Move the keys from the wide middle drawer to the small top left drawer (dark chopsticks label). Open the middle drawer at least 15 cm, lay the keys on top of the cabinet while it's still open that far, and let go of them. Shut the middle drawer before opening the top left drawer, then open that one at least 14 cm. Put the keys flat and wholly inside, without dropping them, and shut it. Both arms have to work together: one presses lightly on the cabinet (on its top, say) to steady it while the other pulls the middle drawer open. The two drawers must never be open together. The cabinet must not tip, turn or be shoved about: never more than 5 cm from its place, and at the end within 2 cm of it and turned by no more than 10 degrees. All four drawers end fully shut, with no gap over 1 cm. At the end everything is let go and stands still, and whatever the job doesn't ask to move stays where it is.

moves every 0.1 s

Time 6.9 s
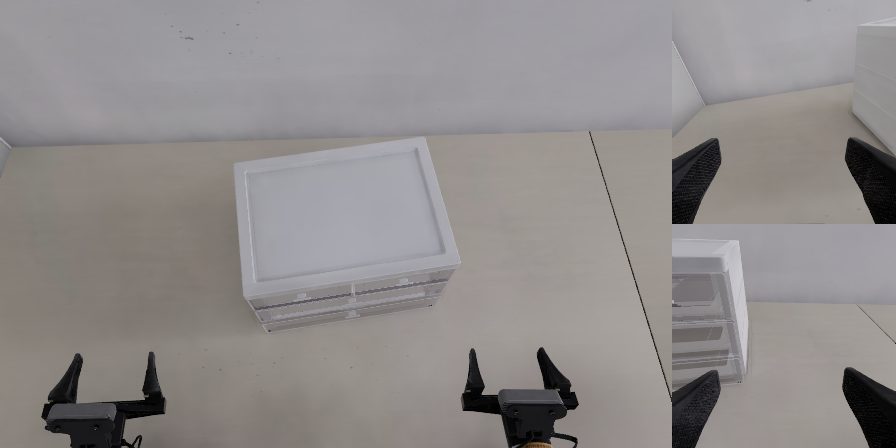C565 R565696290500528596600496502100 L411689286489518598598519507099

R495501501497495494500 L507496503496504499500
R490502502494490488500 L513492506492507498500
R483502504490482479493 L527482515485514497491
R479501505488477472493 L538474521480518497491
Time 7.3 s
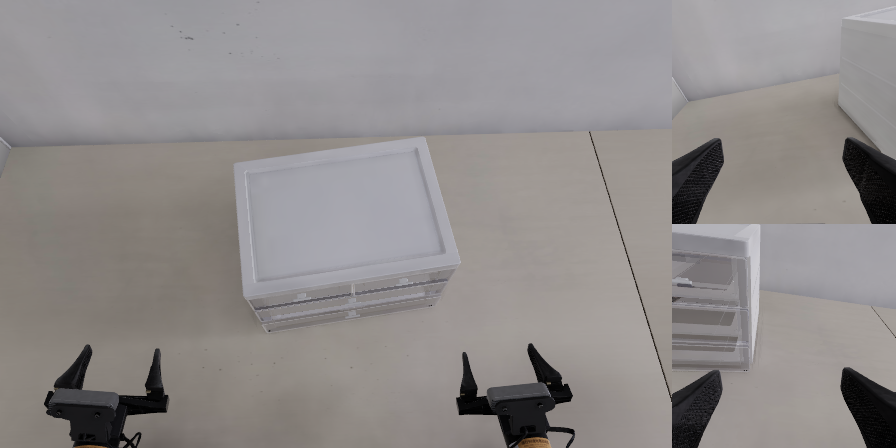C565 R560697291491536593598484515095 L416687289499529596598518496093

R477500506489474468490 L551467531477522497485
R476501506491473466493 L560465538476523497489
R476501506492472466489 L565468543477522498486
R476501505493471466492 L567471544479521499490
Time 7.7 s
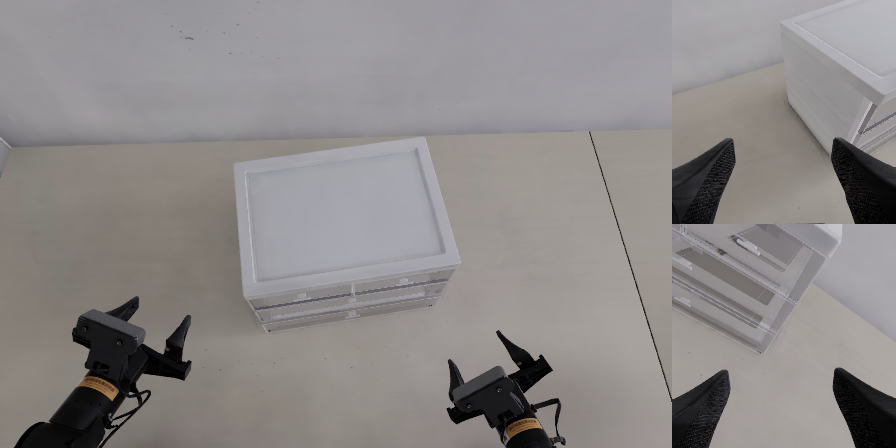C565 R552698292479551583576455546082 L434675303523553582594510467074

R477501506495471467489 L569475545482520501491
R477501506497470467492 L570478545484519501500
R476501506498469467489 L571484545485517502500
R476501507499469467492 L571489545486517504500
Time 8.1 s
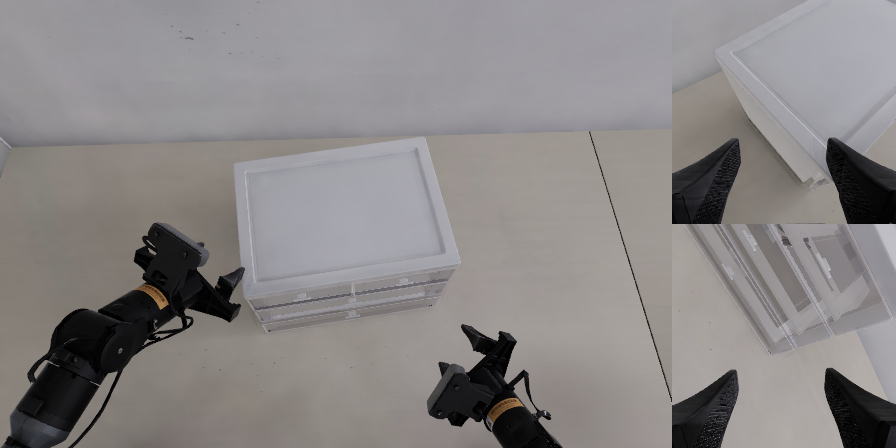C565 R545699293474561574542438566070 L454668318536566566586505449068

R476502507500469468489 L564499540488515504500
R476501507501469468492 L557507534490513503500
R475501507502468468488 L539520521492509502500
R475501508502468468491 L525529511495506501500
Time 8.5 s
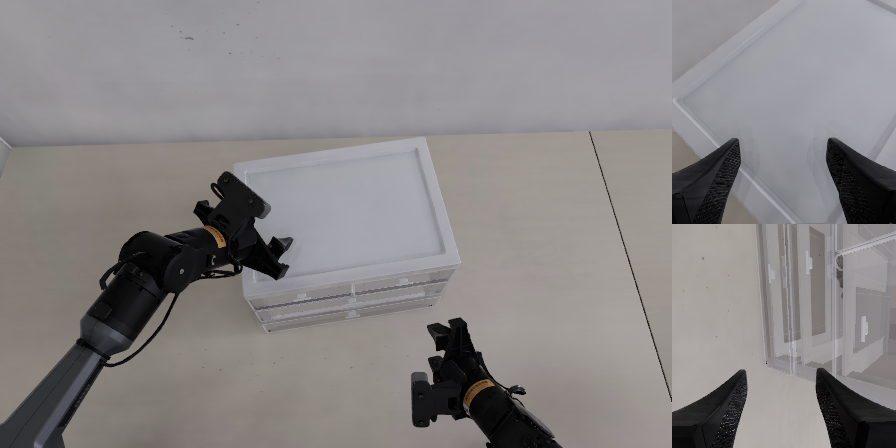C565 R536700294472572564486431571053 L472671332541575552577502436068

R475502508503468469491 L513529504497503500500
R475502509504468469494 L508524502
R475502509505468469500 L506521500
R474501509506468469500 L505519500
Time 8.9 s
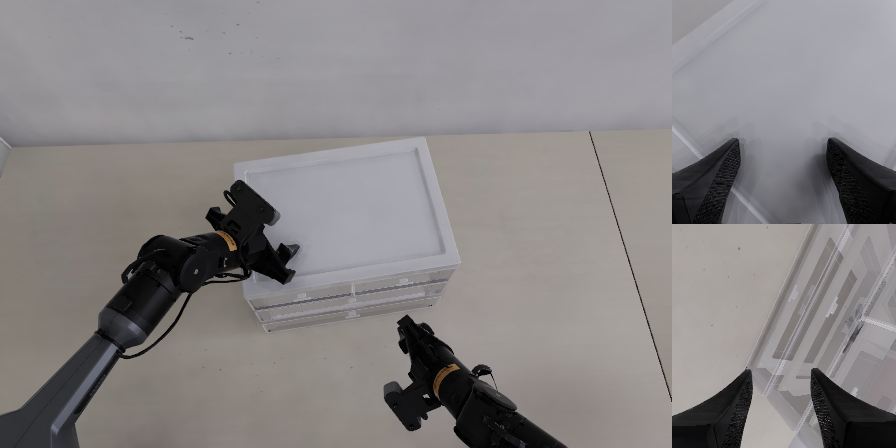C565 R527701296475578558441441555046 L474678332542576550576501435068

R474502510506468469500 L505512500
R473502510507469469500 L504511499
R473501511507469469500 L503511497
R472501512507469468500 L503511497
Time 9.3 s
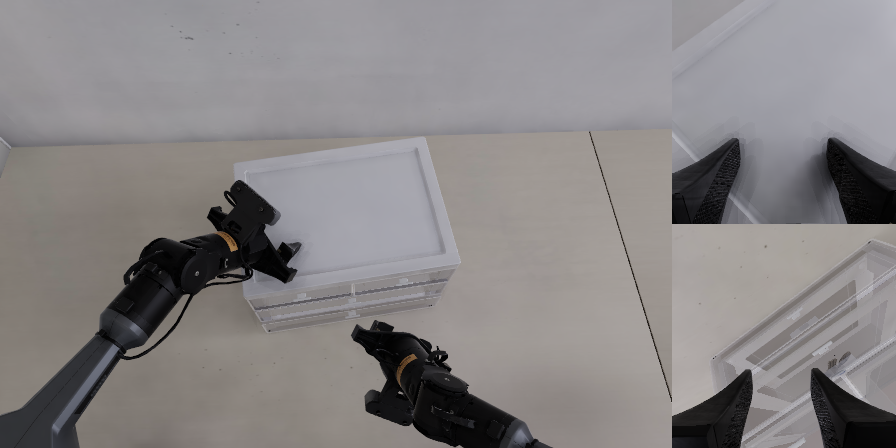C565 R518702299481581556413460528046 L474678333543574552576501435068

R472502512508469468500 L502511496497501501500
R472502512508469469500 L502511496497501501500
R478501510507475474500 L502511496497501501500
R483500509505481479500 L502510497498501502500
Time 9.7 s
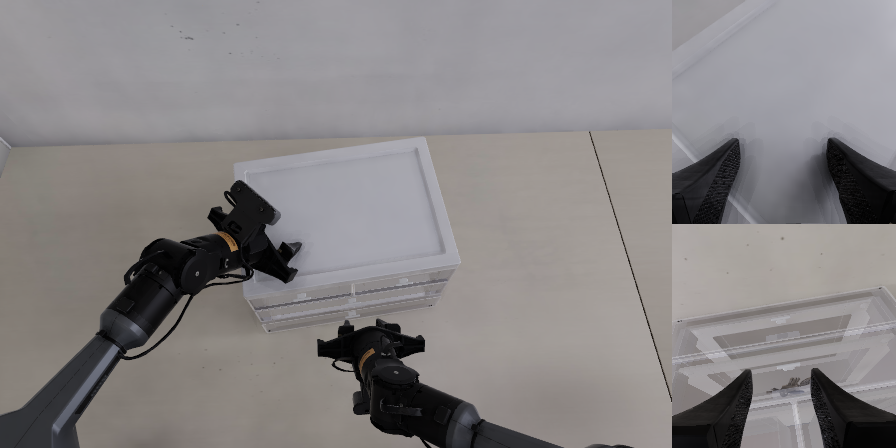C565 R507702302487581557401491491046 L474679333543574552577501436067

R492500506503490487500 L501510496498501502500
R497500504502495492500 L501509496497501502500
R500500503502498496500 L500509497497501502500
R501500502501499497500 L500509497497501502500
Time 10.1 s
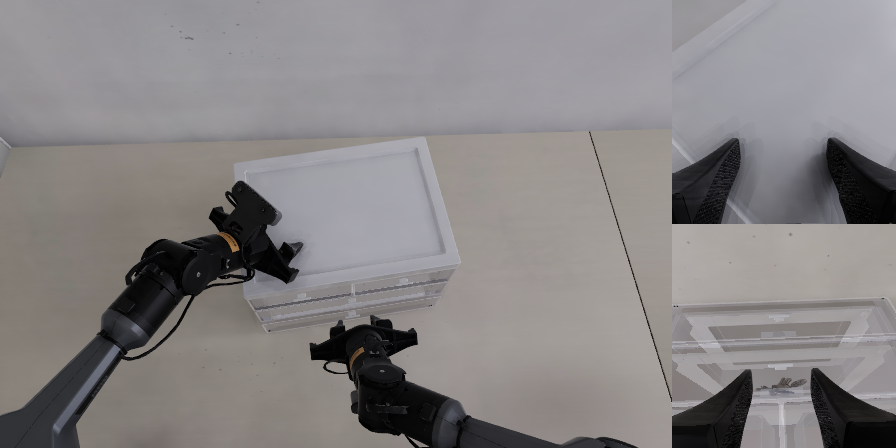C565 R506702302490581558401498485046 L475678333544573552576501435067

R501500502501499497500 L499509497497501502500
R501500502 L499509497497501502500
L500509497497501502500
L500509497497501502500
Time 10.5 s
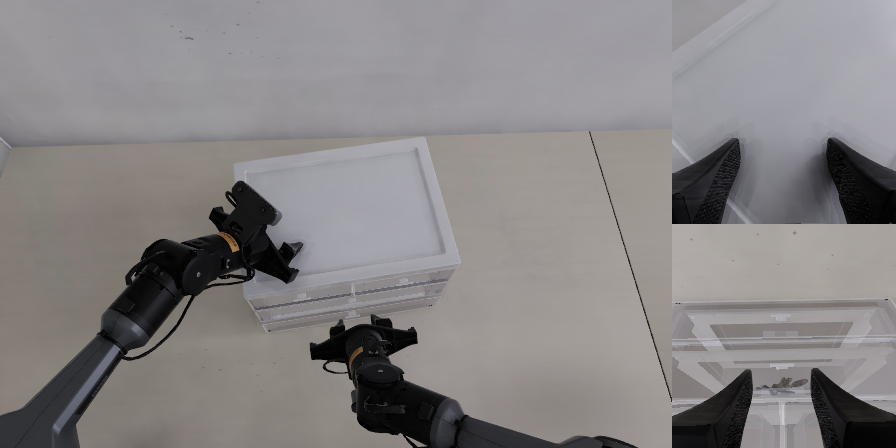C565 R506703303491581558401500485046 L475678333544573552576501435067

L499509497497501502500
L500509497497501502500
L500509497497501502500
R499505508 L499509497497501502500
R498511515 L499509497497501502500
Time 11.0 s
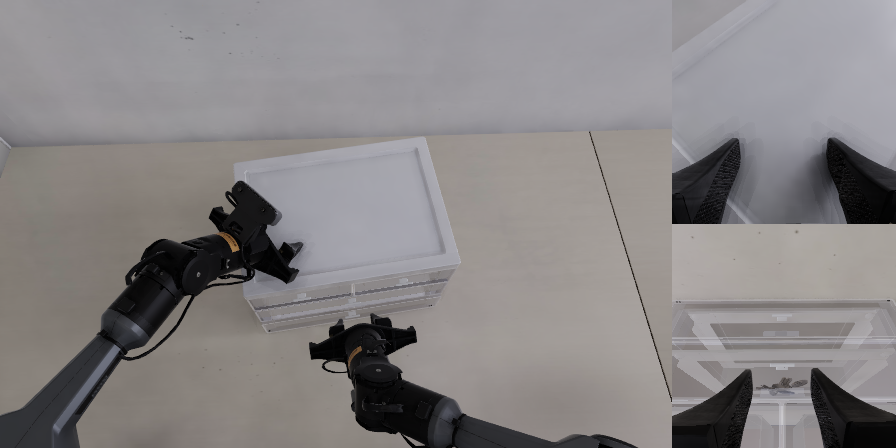C565 R506703303492581559401501484046 L475678333544573552576501435067

R496516524 L500509497497501502500
R495519529 L499509497497501502500
R495515526 L499509497497501502500
R496511520 L500509497497501502500
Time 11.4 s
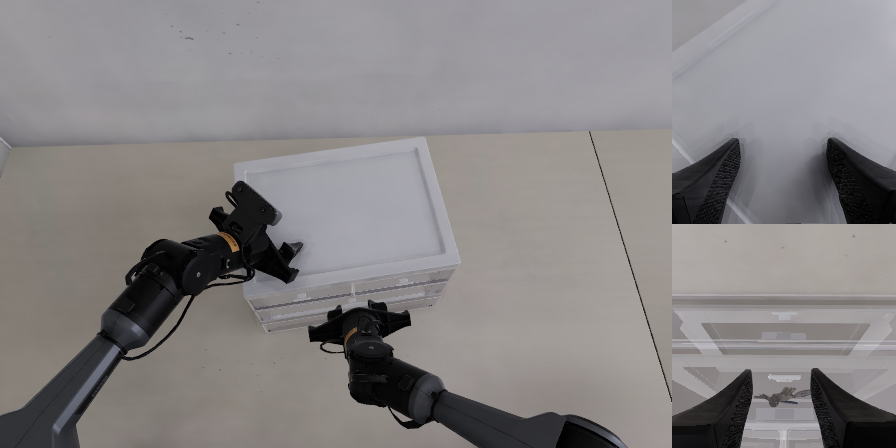C565 R505709312493581558401503485046 L475678333544573552576501435067

R496508515 L500509497497501502500
R497507513 L499509497497501502500
R498504508 L499509497497501502500
R498501505 L499509497497501502500
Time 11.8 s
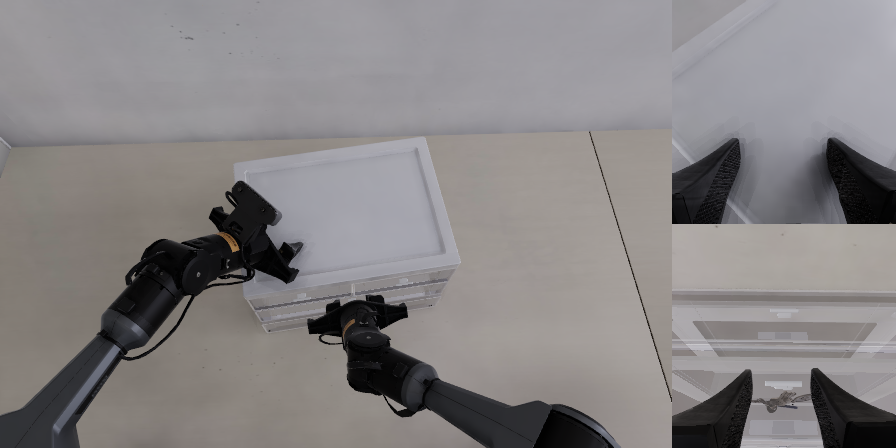C565 R504712315493581558401503484046 L475678333544573552576501435067

R498499503500500503473 L499509497497501502500
R499499503500500503473 L500509497497501502500
R499499502500500502486 L500509497497501502500
R500499502500501502491 L499509497497501502500
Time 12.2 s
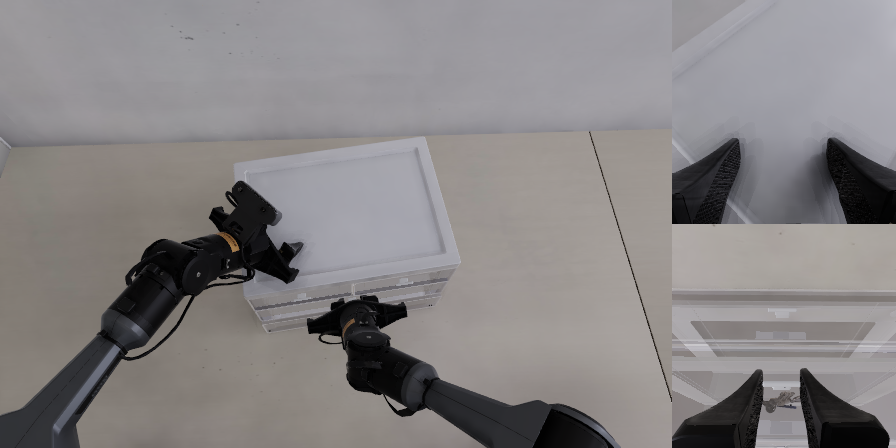C565 R504712315492581558401502484028 L475678333544573552576501435067

R500499502500501502491 L499509497497501502500
R500499502500501502491 L499509497497501502500
L499508497497501502500
L499509497497501502500
R501500491 L499509497497501502500
R503500480 L499508497498501502500
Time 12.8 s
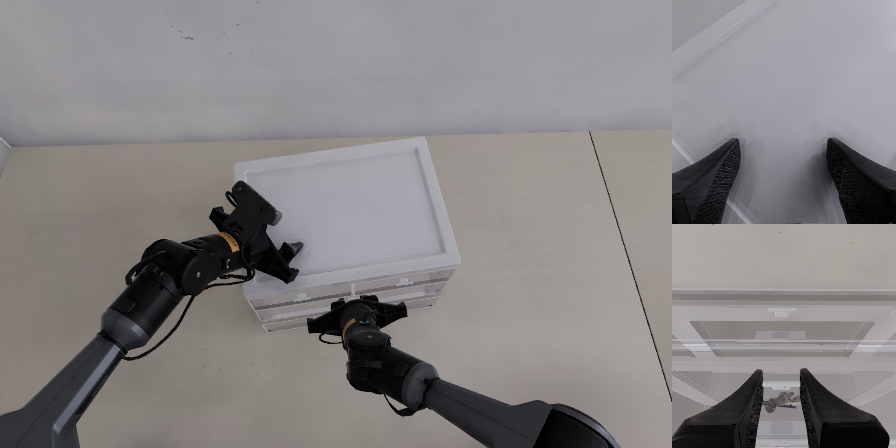C565 R504712315491581559401502483028 L475678333544573552576501435067

R505501462 L499509497497501502500
R508501448 L499509497497501502500
R508501440 L499509497497501502500
R509501439 L499508497497501502500
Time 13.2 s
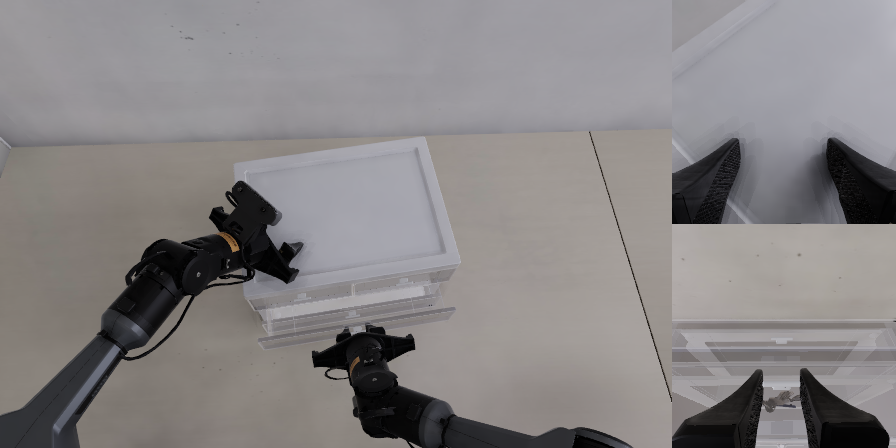C565 R506712302491580559401501483028 L475678333544573552576501435067

R509501439 L499509497497501502500
R509501439 L499508497497501502500
R509501439 L499508497498501502500
R509501440 L499508497498501502500
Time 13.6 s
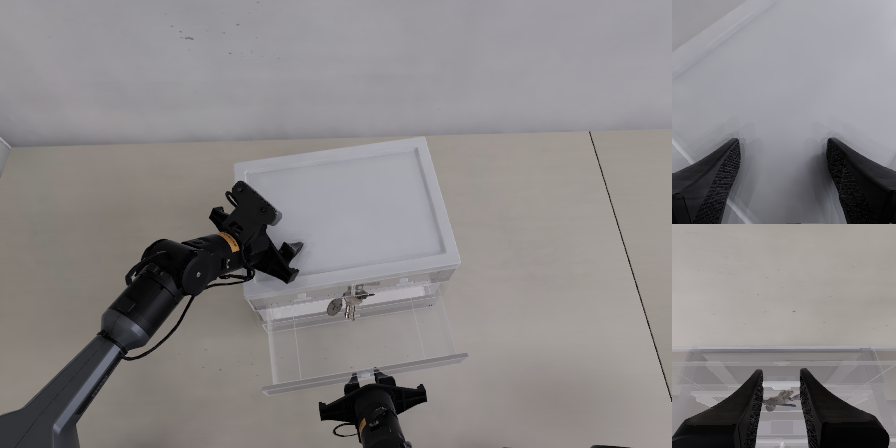C565 R510712280491580559401501483028 L475678333544573552576501435067

R507501451 L499508497497501502500
R506501462 L499509497497501502500
R504501477 L499509497497501502500
R503501487 L499508497498501502500
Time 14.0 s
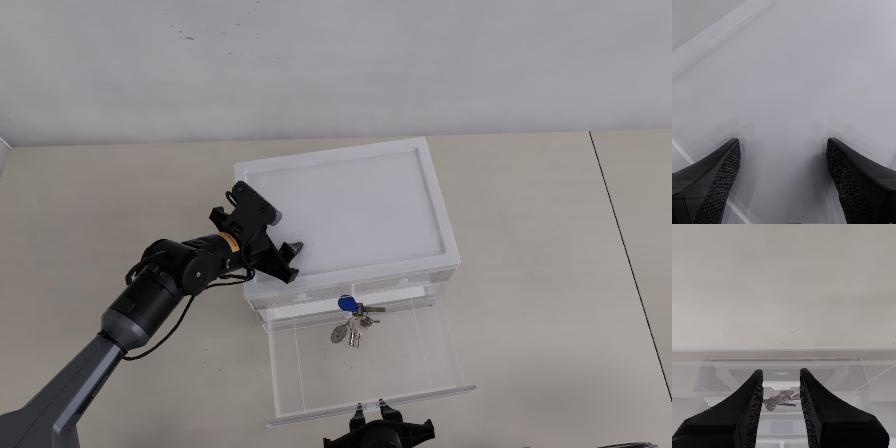C565 R511712270491580560401501483028 L475678333544573552576501435067

R502501493 L499508497497501502500
R502501495 L499509497497501502500
R502501495 L499509497497501502500
R501501496 L499508497498501502500
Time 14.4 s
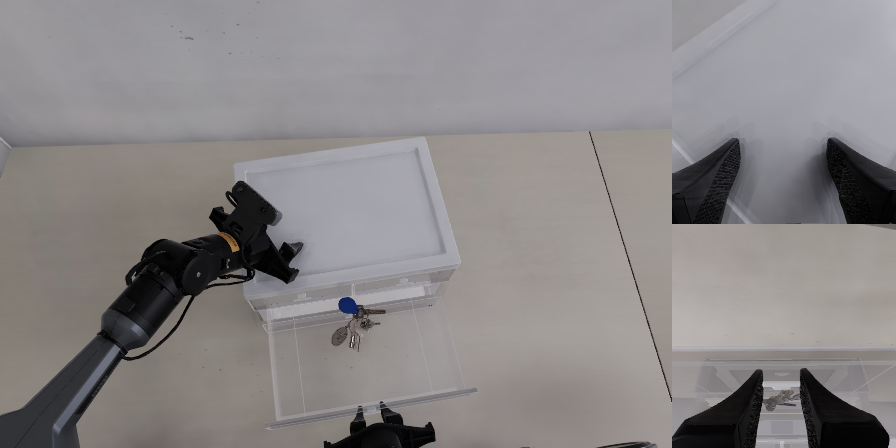C565 R511712269491580560401501483028 L475678333544573552576501435067

R501501497 L499508497497501502500
R501501498 L499509497497501502500
L499509497497501502500
L499508497498501502500
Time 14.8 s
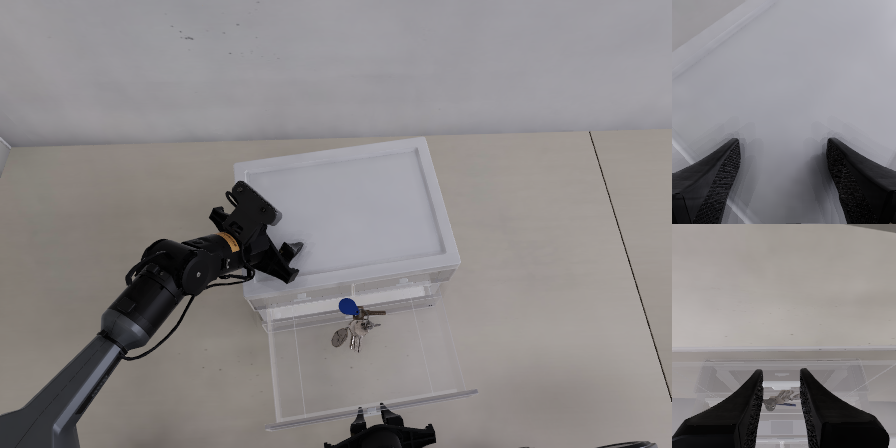C565 R512712268490580560401501483028 L475679333544573552576501435067

L499509497497501502500
L499498497497501502500
L499488497497501502500
L503477489499501502500
L506467482501500502500
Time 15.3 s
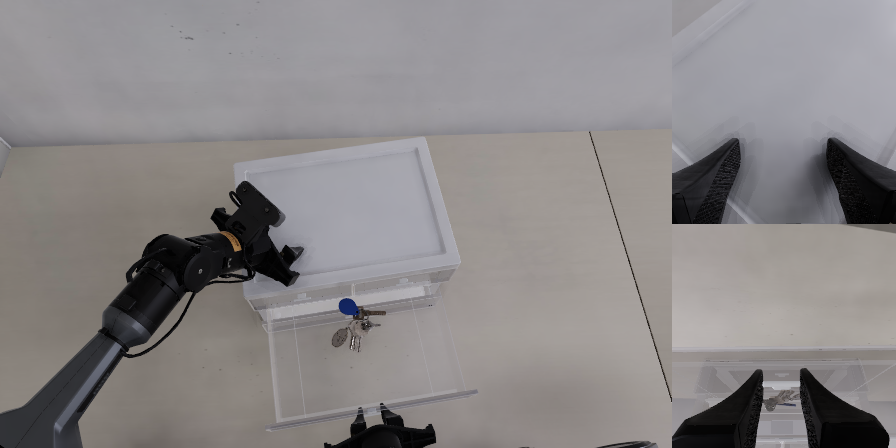C565 R512712268490580560401500483028 L475679331542577548575500433067

L516465464505500501500
L522463449509501500500
L529471438513504498500
L531482433514506497500
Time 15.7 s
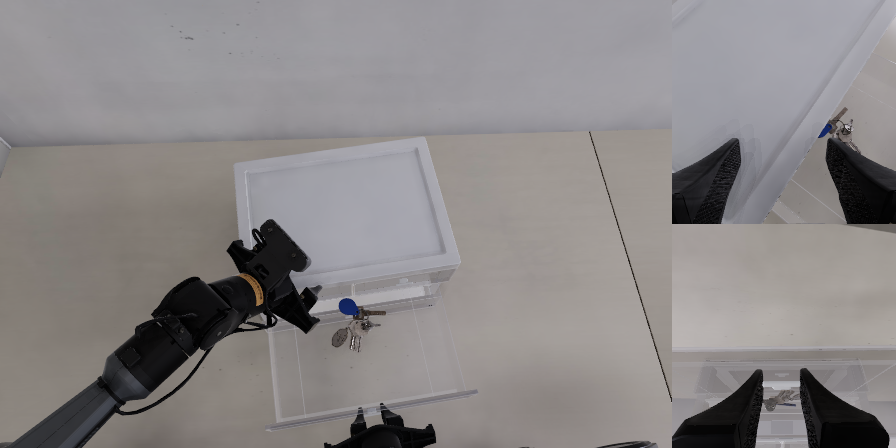C565 R512712268490580560401500483028 L485675311540578548570508429067

L531498442511504495500
L532507453509502492500
L530526472503495491500
L529540485498490490500
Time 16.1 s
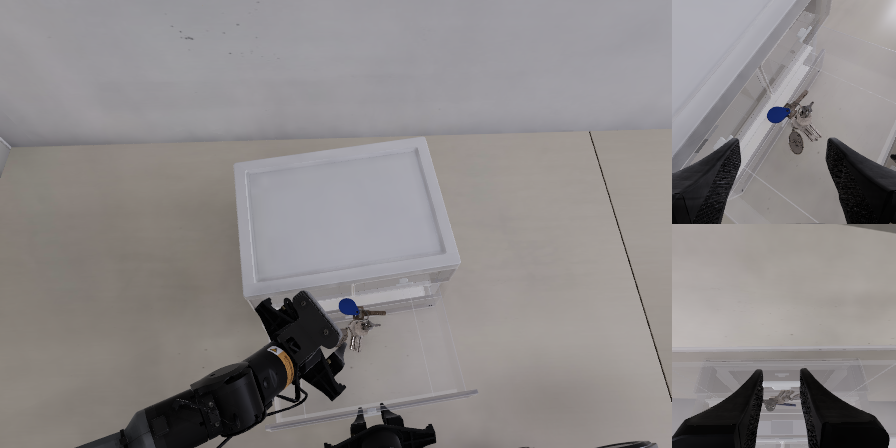C565 R512712268490580560401500483028 L494686295540576552568513428067

L526546497495488490500
L524545502493488491500
L520529504495490491500
L517517505496493492500
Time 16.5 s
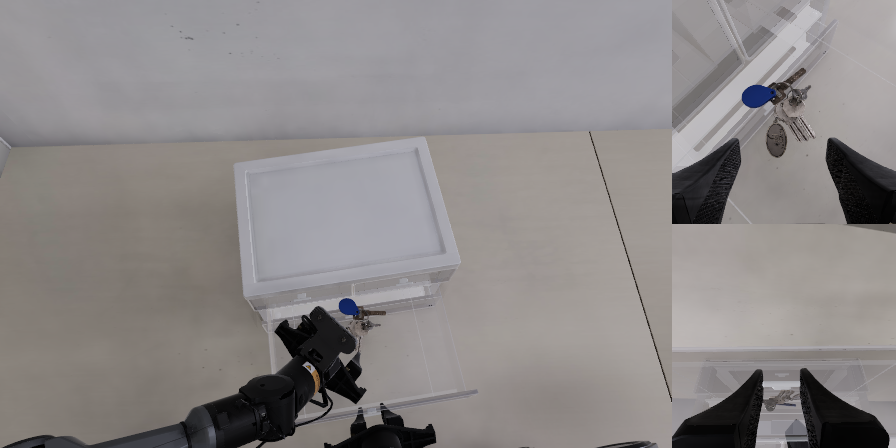C565 R512712268490580560401500483028 L498704295535579551577506437067

L514501504499496492500
L511492504500498493500
L509488503501499493500
L509487503501500494500
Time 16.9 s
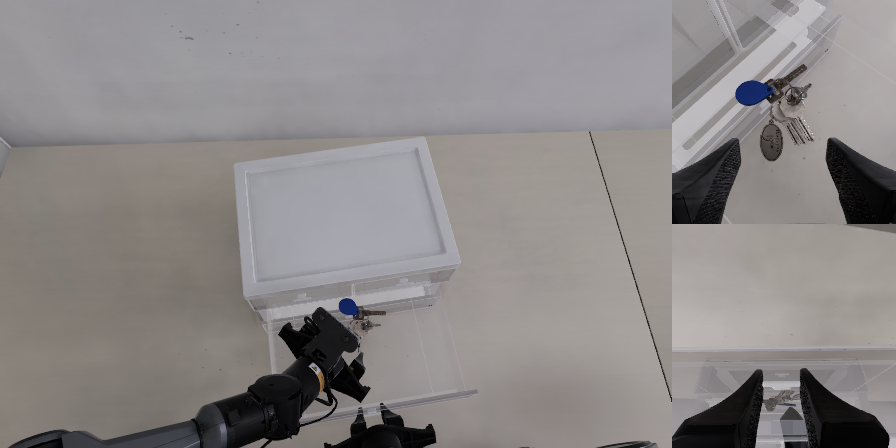C565 R512712268490580560401500483028 L499707295535579550579504439067

L509487503501500494500
L508486503501500494500
L507487503501500495500
L506488503501500496500
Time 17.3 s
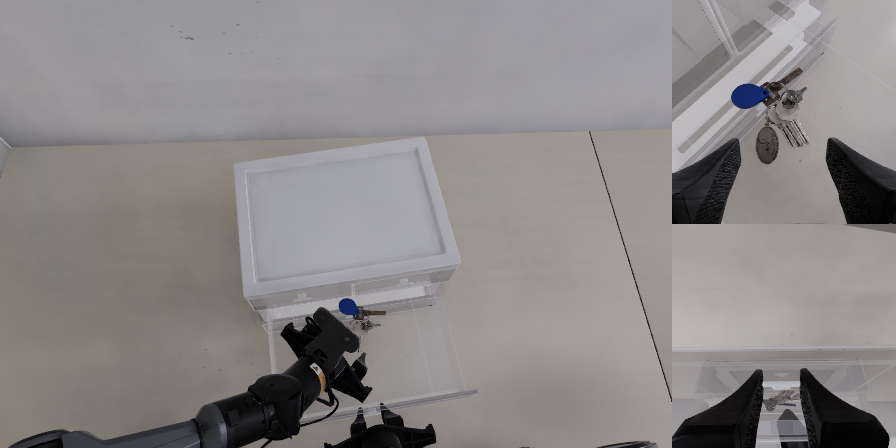C565 R512712268490580560401500483028 L501706295537578550578503438067

L504490503501500497500
L502493502
L500496501
hold
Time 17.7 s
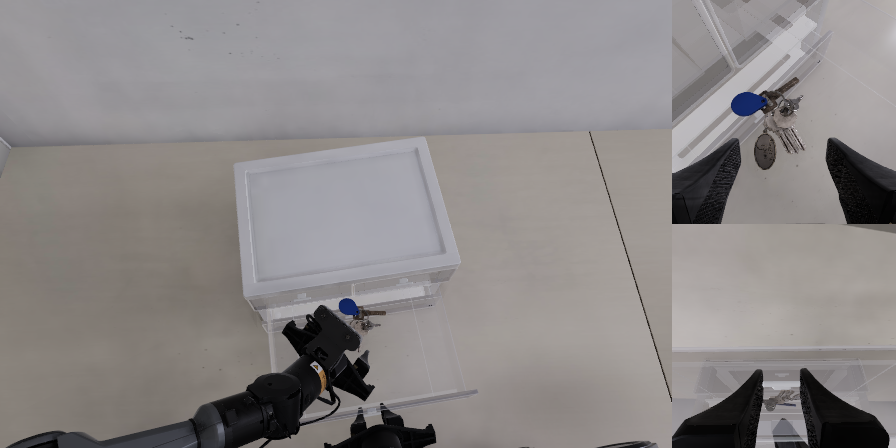C565 R512712268490580560401500483028 L502704295539577551578501438067

hold
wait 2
L504508505499499501500
L508516509498499502500
L511525513496499503500
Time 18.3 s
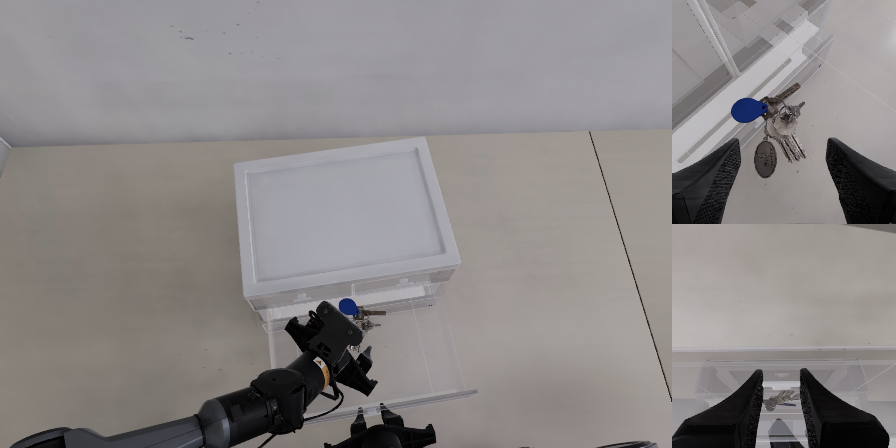C565 R512712268490580560401500483028 L503705298538577551579501439067

L511532513495499504500
L509531510495499504500
L507529507495500504500
L504526503497500503500
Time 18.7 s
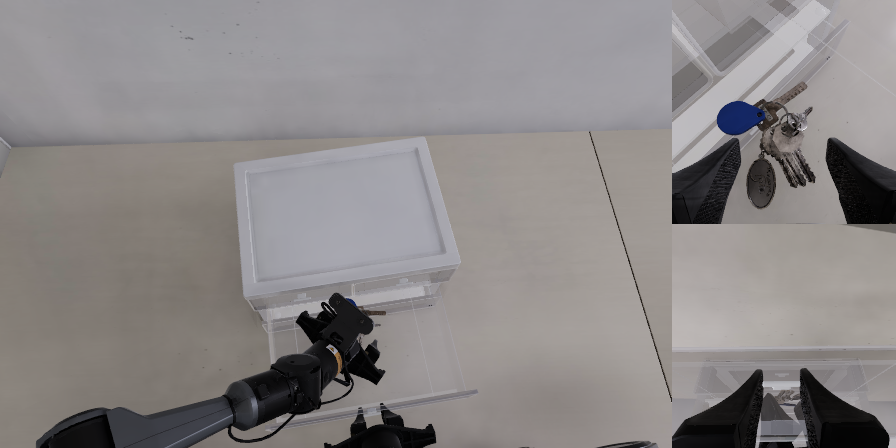C565 R512712268490580560401500483028 L506713301535581548579501439067

L502525501498500502500
L501519499499500501460
L498515499499500502460
L496516497498500503460
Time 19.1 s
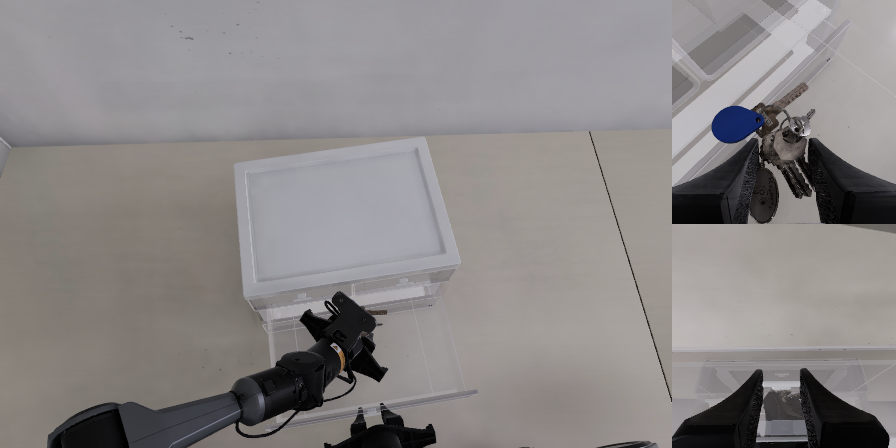C565 R512712268490580560401500483028 L507715303536580548579500439038

L496516496498500503462
L496515496498500503462
L496515496498500503462
L495515496498500503490
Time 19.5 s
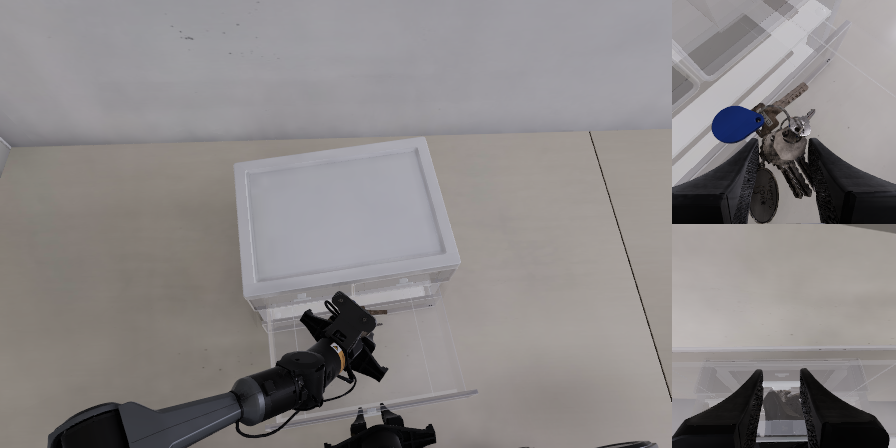C565 R512712268490580560401500483028 L507715303537580548580500439038

L495514497498500503490
L495514497498500503490
L495514496498500503490
L495514496498500503490
L495514496497500503490
L495514496497500503490
L495514496498500504490
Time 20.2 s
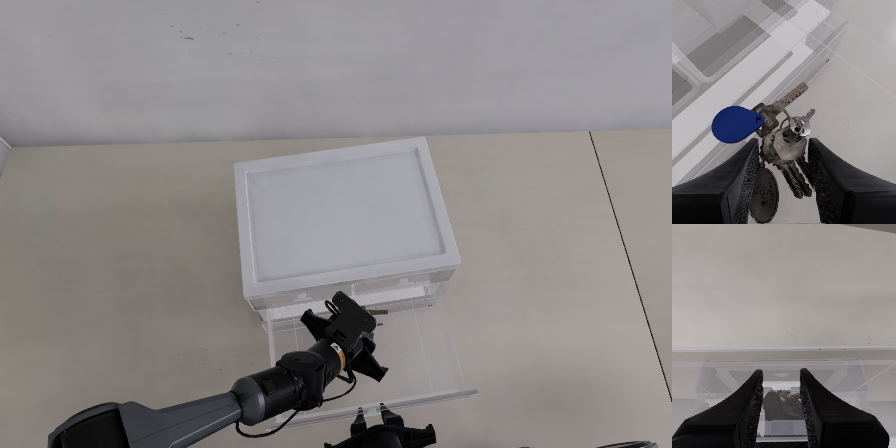C565 R512712268490580560401500483028 L507715303537579548579500439038

L495514496498500503490
L495514497498499503490
L495504496498499503490
L495495496497499503490
L496485489499499502490
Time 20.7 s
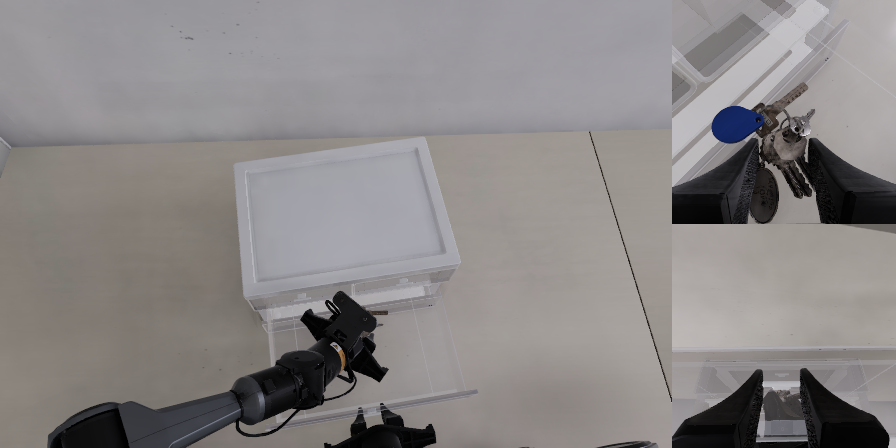C565 R512712268490580560401500483028 L507715302536581547579500439038

L497475483502499500490
L499462478506502498490
L501451478510505496490
L497440483518515500490
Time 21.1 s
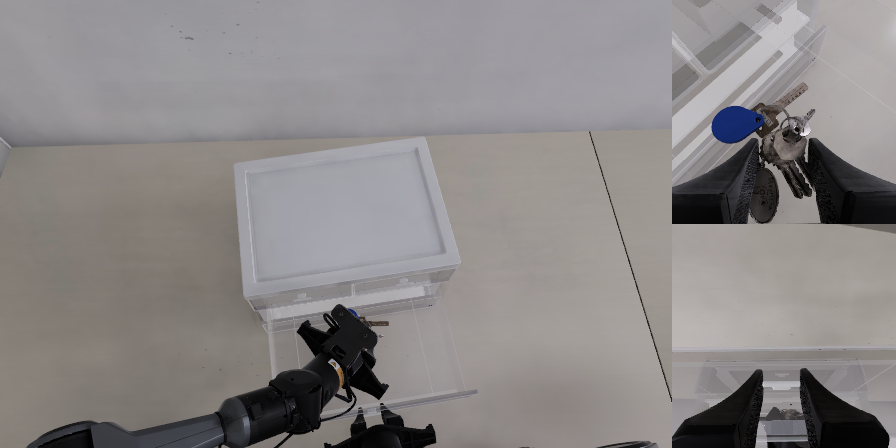C565 R512712268490580560401500483028 L507705295538578550577503436038

L491435488526523505490
L483430499530525510490
L478428508532523513490
L471435525521508509490
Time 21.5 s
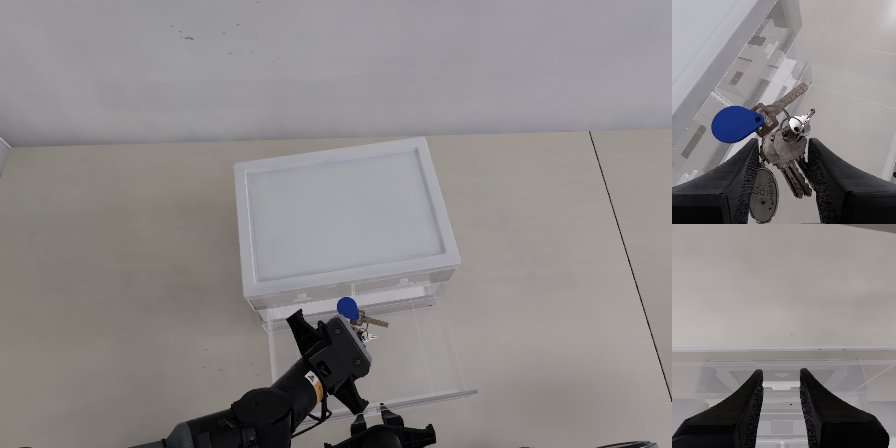C565 R512712268490580560401500483028 L502686295544567560557531424038

L466441539510494503490
L462450552496479495490
L459458557488471490490
L460469558482468486490
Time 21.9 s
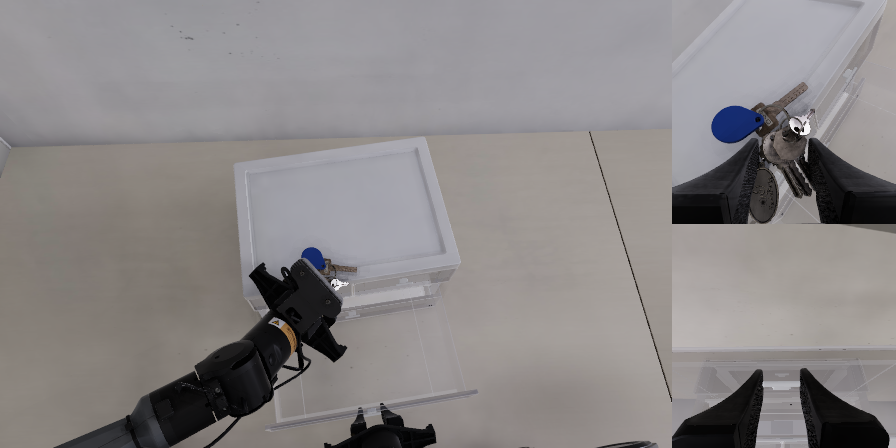C565 R512712268490580560401500483028 L490672312532568566574525438038

L462481558480468485490
L470498547481475488490
L478509535483481491490
L489516518487490496490
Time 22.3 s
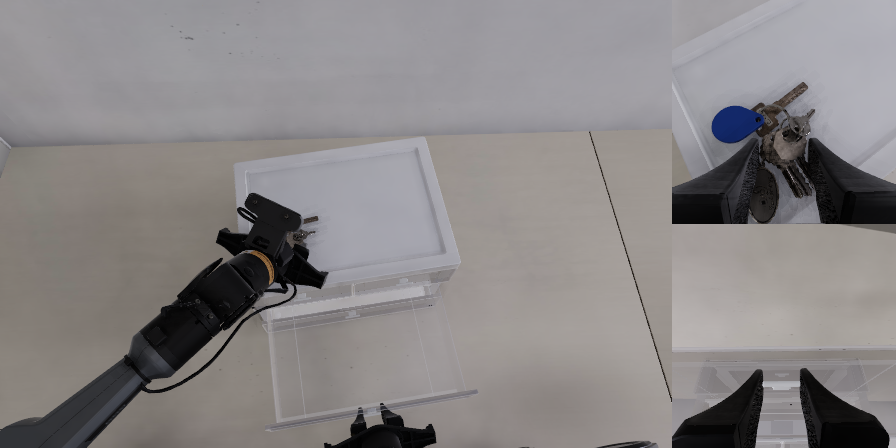C565 R512712268490580560401500483028 L479672327522577560591505459038

L496519508491496499490
L500515502495500500490
L501511500
L501504500
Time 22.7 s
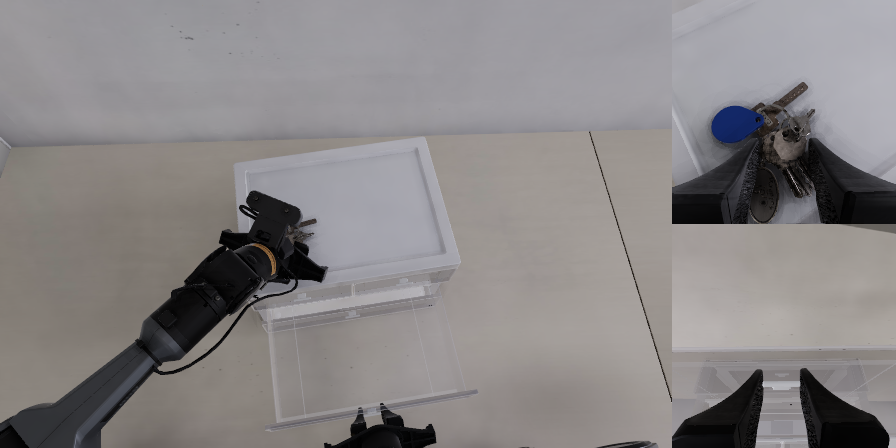C565 R512712268490580560401500483028 L479678329521581554593501462038

L500503499
L499503498
L498504498
L498503498
L498503498
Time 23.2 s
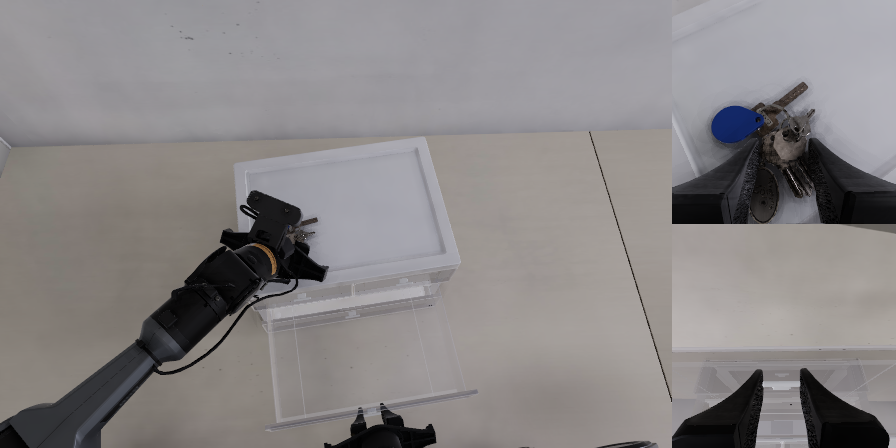C565 R512712268490580560401500483028 L479679329522581555593501462038

L498503498
L498503498
L498503498
L498503498
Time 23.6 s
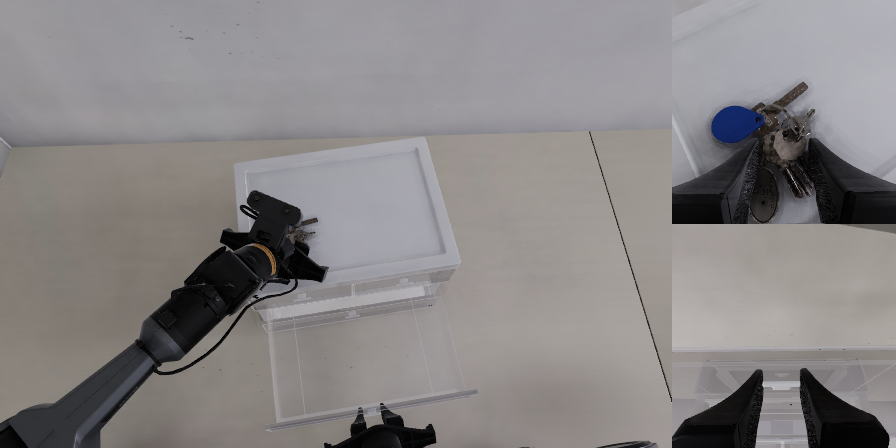C565 R512712268490580560401500483028 L479679329522581555592501462038

L498503498
L498503498
L499502498
L498502498
L499502498
L499502499
L499502499
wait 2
L499499499499500501514
L500498499499500501506
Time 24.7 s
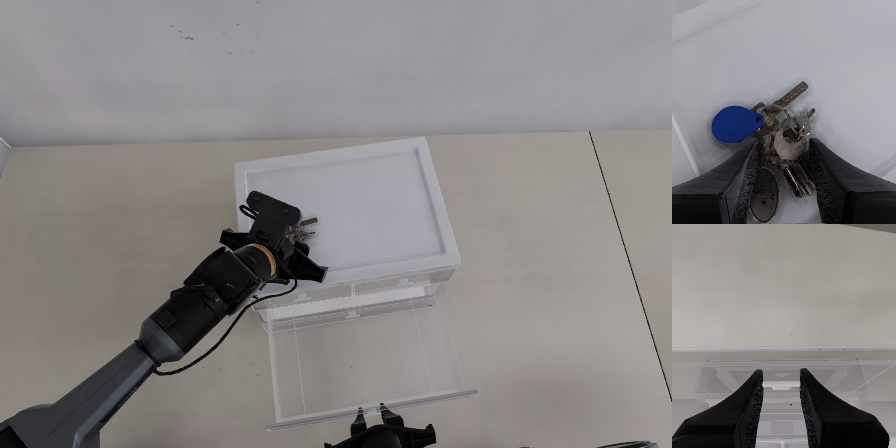C565 R512712268490580560401500483028 L478679329522581555592501462042

L499490498501500500511
L500482498504500499505
L500474494502500499520
L501466491501500499518
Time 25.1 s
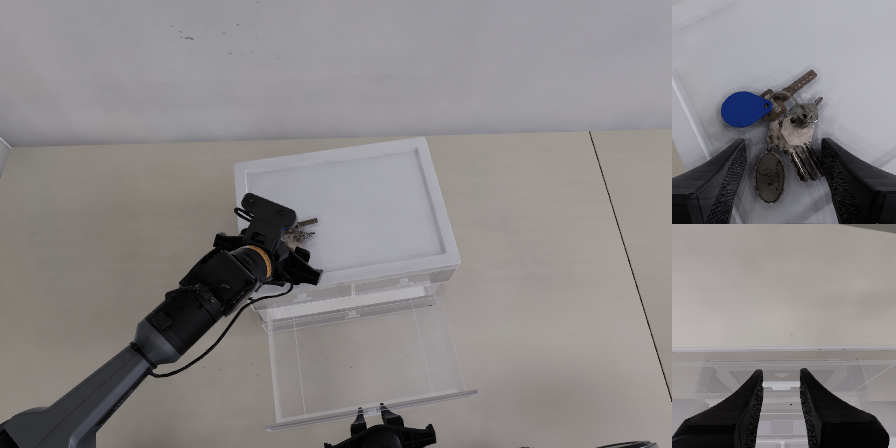C565 R512712268490580560401500483028 L476678326518584551593502464062

L502465491499500500509
L504465492499501499500
L506471497
L508478501503502497500
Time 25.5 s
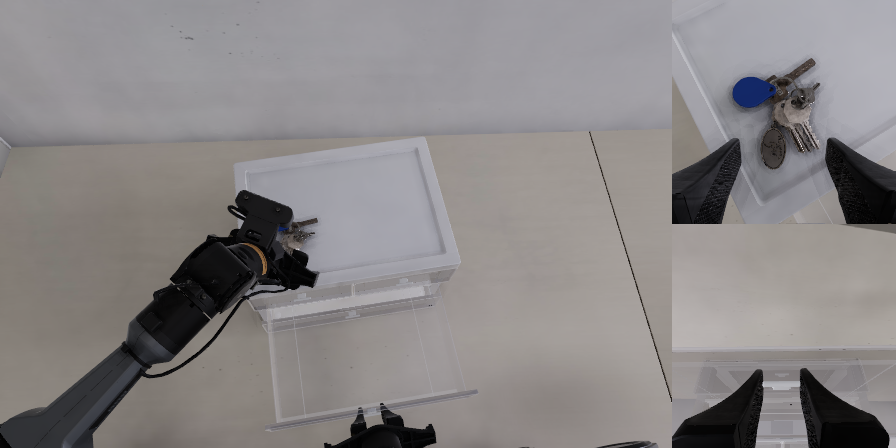C565 R512712268490580560401500483028 L474673322515588546594503465067

R498500511 L509481504505502496500
R497499522 L510482506506502496500
R495499542 L510482507506502496500
R493499556 L510482507506502496500
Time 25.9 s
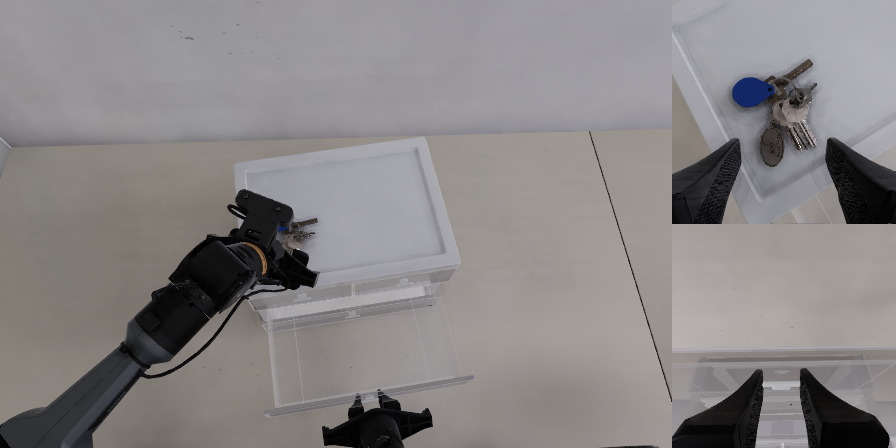C565 R510712276490580559401500484028 L475671322516587546594502465067

R492498565 L508486506505501496500
R491498569 L506492504504501497500
R490498570 L504495503503501498500
R490497570 L502496502
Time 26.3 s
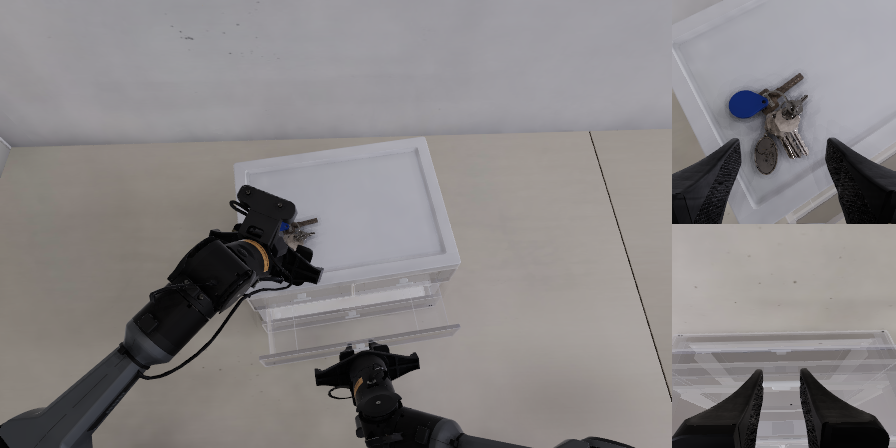C565 R507712297490581558401499484028 L477669323518585549593501464067

R492498560 L500498501
R493498550 L499498501
R495498537
R496498530
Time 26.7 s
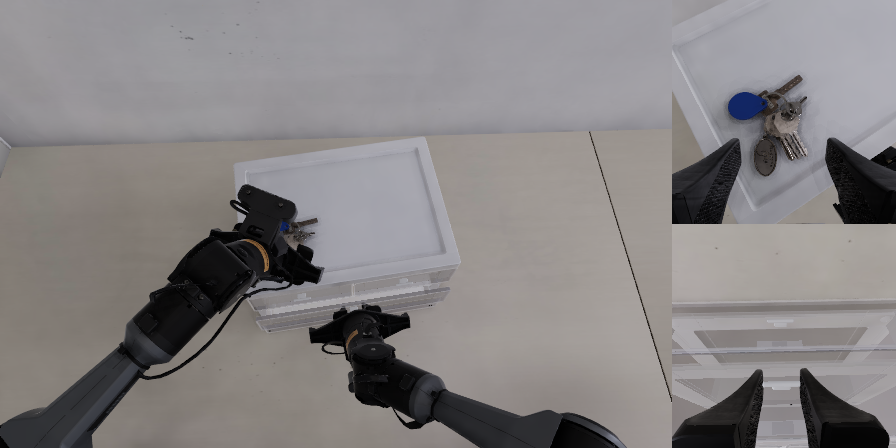C565 R504712312490581558401499484028 L477669323519585549593501463067

R498498520
R499498512
R500498507501499498518
R500498506501499498518
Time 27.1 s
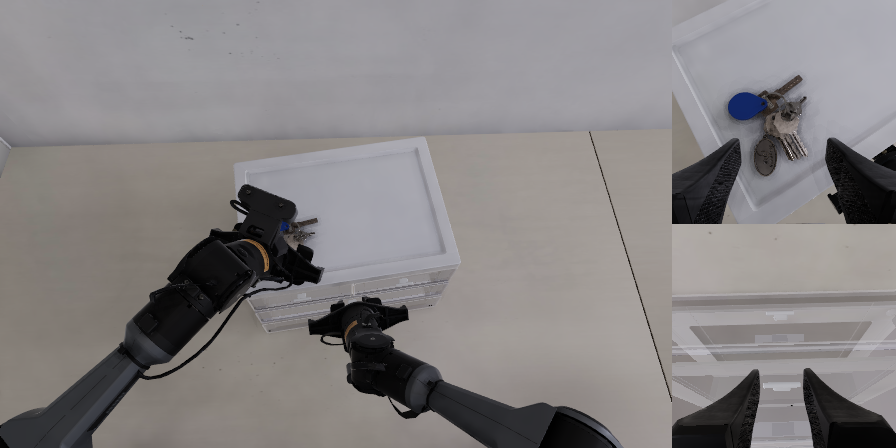C565 R504712314490581558401499485039 L477669323519585549593501463067

R500498507502498497511
R499497507502497497500
R500497506502498497500
R500496505502498498500
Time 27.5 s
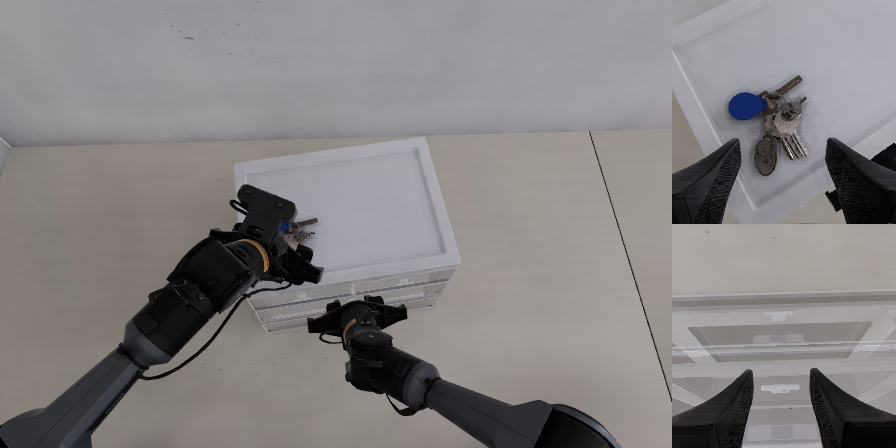C565 R504712315491581558401499485045 L477669323519585549593501463067

R501491495
R502486485
R503482473499504506500
R503482462496509513500
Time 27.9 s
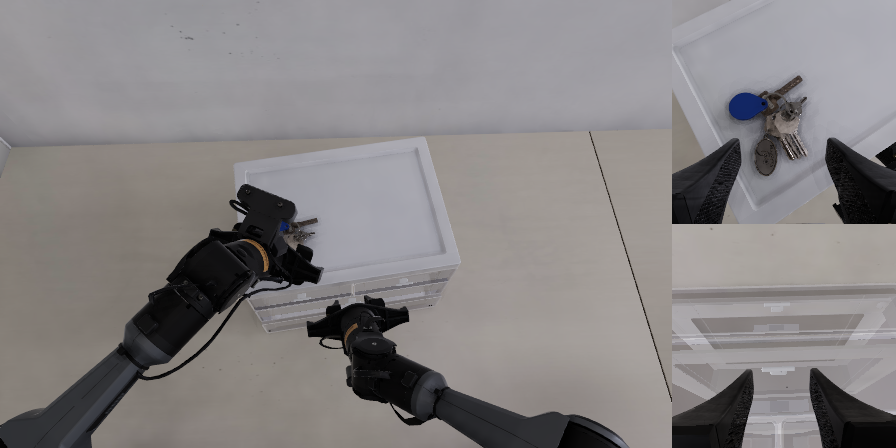C565 R504707311488580559401496485045 L477669323519585549593501463067

R502489464492519523495
R500494470489525529495
R498496479487529532494
R495497483486530533500
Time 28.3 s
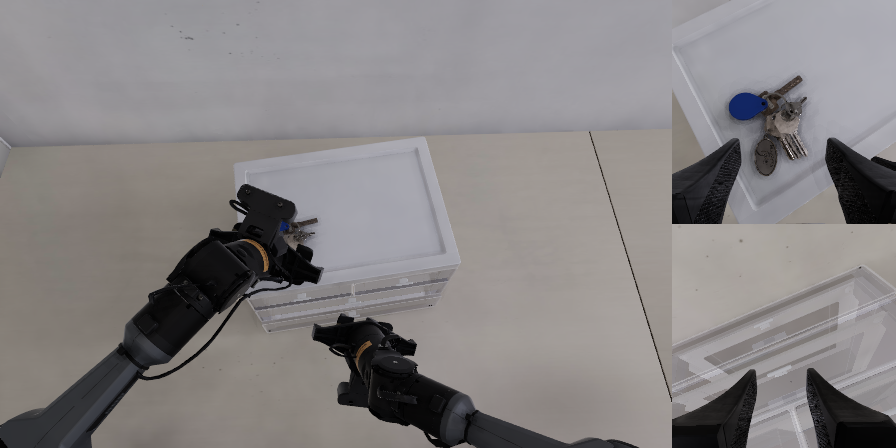C565 R504704303480581555406468513039 L477669323519585549593501463067

R494497486486530534500
R495497489485531534500
R495497490484531534495
R494497491484531533495
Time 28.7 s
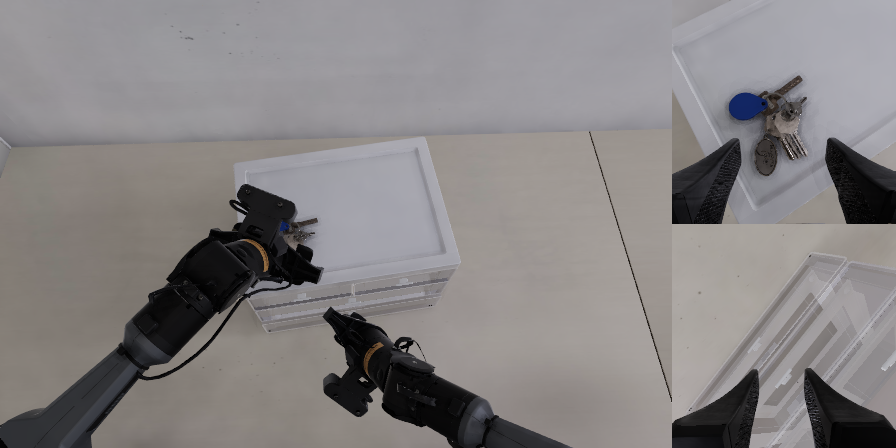C565 R503703301469580551433444549035 L477669323519585549593501463067

R493497492483532533495
R493496493482532533500
R494496494482531533495
R494495495481531533500
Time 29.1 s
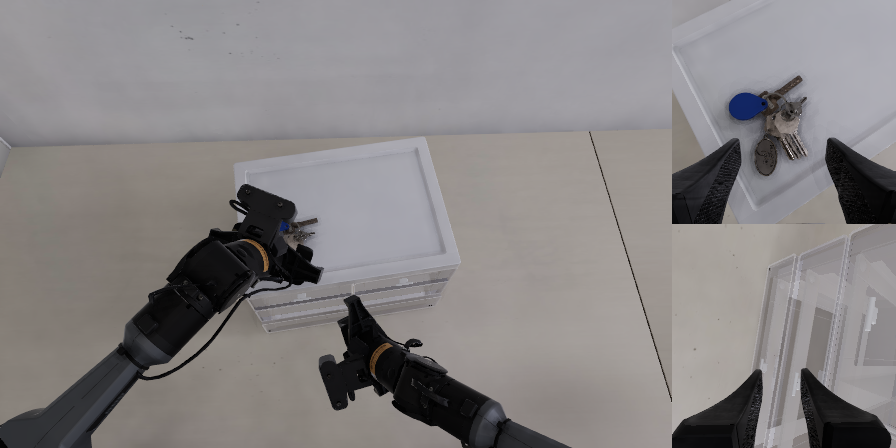C565 R501702299459578548476440576029 L477669323519585549593501463067

R493495496481531533500
R493494496481531533500
R493494497480530533495
R493493498480530533495
